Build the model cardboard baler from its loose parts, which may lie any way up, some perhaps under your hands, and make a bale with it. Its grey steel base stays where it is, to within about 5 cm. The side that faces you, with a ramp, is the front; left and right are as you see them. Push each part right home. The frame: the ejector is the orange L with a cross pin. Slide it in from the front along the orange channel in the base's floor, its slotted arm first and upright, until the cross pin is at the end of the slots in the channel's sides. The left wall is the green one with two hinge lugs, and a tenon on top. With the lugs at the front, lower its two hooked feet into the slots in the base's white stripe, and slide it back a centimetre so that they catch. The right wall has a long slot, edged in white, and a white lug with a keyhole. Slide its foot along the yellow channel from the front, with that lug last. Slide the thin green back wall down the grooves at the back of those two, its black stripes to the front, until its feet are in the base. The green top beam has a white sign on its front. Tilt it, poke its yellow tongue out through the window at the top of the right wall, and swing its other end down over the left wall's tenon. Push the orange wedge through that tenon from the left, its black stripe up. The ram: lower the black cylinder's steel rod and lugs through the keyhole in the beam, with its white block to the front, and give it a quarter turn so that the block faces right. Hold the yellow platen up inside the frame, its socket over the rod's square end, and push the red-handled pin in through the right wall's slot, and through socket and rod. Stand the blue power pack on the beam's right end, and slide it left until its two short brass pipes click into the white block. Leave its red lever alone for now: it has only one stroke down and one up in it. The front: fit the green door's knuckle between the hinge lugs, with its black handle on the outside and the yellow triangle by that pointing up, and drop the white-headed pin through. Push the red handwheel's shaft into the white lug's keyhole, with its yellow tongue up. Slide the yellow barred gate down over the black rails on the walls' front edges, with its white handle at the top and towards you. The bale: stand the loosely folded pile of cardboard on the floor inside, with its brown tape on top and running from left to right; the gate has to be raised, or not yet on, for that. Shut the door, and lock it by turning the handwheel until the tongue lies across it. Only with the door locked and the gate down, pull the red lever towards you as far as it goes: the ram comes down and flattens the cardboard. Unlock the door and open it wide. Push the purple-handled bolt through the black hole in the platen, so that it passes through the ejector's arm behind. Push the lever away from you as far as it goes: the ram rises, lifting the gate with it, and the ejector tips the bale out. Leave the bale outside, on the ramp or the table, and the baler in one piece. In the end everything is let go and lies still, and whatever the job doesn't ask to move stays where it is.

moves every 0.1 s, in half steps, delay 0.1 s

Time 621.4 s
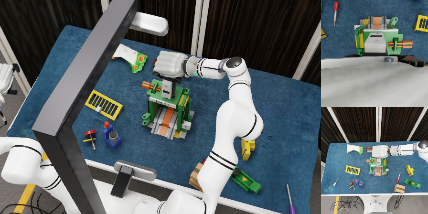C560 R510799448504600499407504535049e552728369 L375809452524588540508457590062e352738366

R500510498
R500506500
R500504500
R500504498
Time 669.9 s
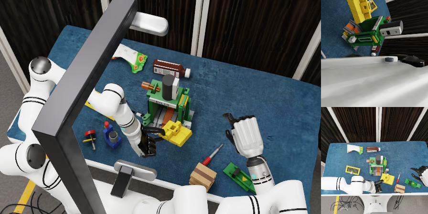C560 R552798403440552560479417552050e584763327 L505825408593522530479598492021e416749420

R444528501512478503500 L504488504495506493490
R439534504512476503500e480572518 L502494502497508494490
R437538504512478503500e474574518 L502494504497506494490
R464524503508488501500
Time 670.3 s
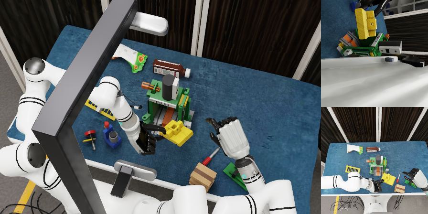C560 R540804403429546553473413540050e581776332 L505822408596518522483598491021e412750420

R469520505506490503500 L500498502496502496490
R469520509508488503500 L500498500496504496490
R465524509506488503500 L500500502496502496490
R471518505506490501500e479536506 L502500500498502496490
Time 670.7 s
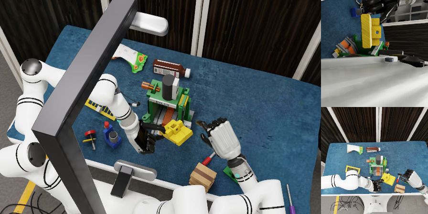C560 R534808405424543549471410534050e577785335 L505822408597516519486599490021e410752420

R482510504504494500500e486526497
R489510505
R489510505
R487510507500498500500
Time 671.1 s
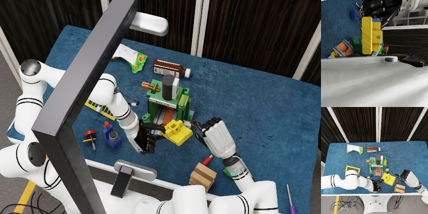C560 R530810406422542548470410530050e574789336 L505822408597515518487599490021e409752420

R487510507
R487508507
R487508507
R491506505e493514493
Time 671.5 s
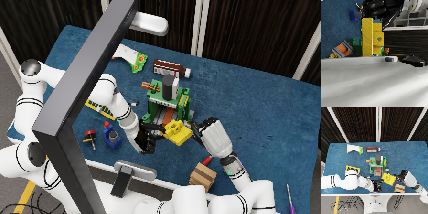C560 R527812407422541547470409530050e573791337 L506822408597515518487599490021e409753420

R496504504e495510491
R502502500
hold
hold
